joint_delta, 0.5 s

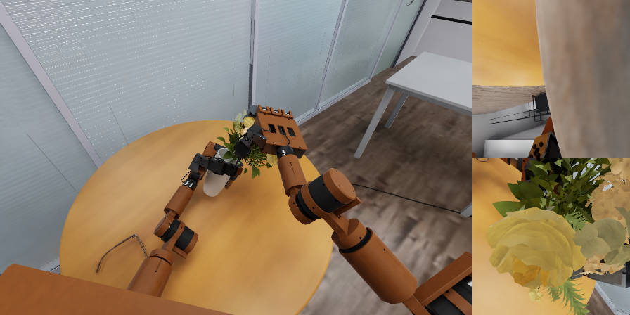R joints 143 -100 -138 -77 -29 47 71, 588 90 248, -18 43 -89, -80 47 39, 15, tips -138 -58 124, -187 -129 98, -94 -101 97, -63 -118 86. L joints -82 -109 -93 85 -121 -14 -105, 585 102 158, -25 -93 -27, 67 4 -74, 0, tips -133 69 119, -108 78 103, -78 97 101, -56 123 98. Torso joints 576. Base. Head 12 46. Camera 83 12 738, 69 15 -71, 19 -98 -2

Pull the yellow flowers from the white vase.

R499501500499499499502485t500500500i501500500m501501499r501501499 L499496489494493492507500i500500500m500500500r500500500 B500500500 E500500
